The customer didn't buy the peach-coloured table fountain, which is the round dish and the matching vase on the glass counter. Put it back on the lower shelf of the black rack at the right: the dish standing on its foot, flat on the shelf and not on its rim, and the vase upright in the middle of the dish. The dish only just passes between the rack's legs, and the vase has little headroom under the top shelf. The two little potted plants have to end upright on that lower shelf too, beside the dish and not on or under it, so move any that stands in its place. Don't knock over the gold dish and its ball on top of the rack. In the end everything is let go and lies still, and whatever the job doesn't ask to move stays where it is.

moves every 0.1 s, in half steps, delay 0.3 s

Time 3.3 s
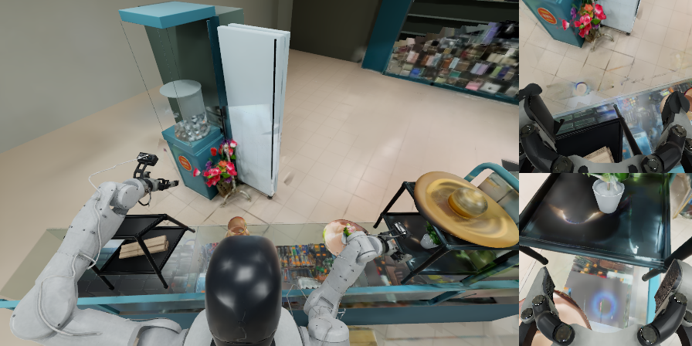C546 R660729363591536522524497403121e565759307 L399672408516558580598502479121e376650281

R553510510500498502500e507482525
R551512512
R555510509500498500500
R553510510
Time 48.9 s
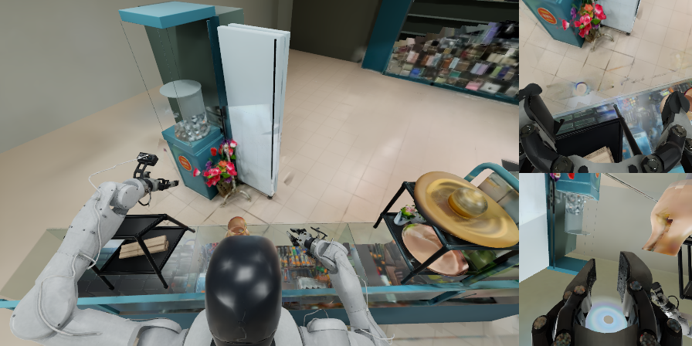C546 R533745388432539562438515423025e603749278 L399672408516558580598502479121e376650281

R411492481487482519500e495490544
R425496480489484515500e494490540
R440498484492488510500e495490534
R455500489491490508500e495492525
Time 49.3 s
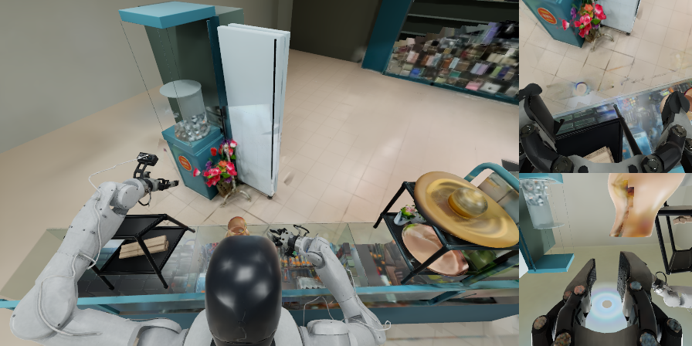C546 R509742384416528546452497412025e601748288 L399672408516558580598502479121e376650281

R467500490493492505500e498494519
R481500496e498496511
R494502499e501498504
hold
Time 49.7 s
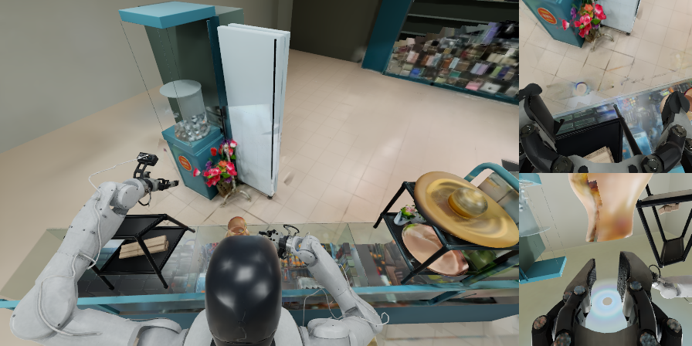C546 R498741381410524537460488409025e600746294 L399672408516558580598502479121e376650281

hold
hold
hold
hold
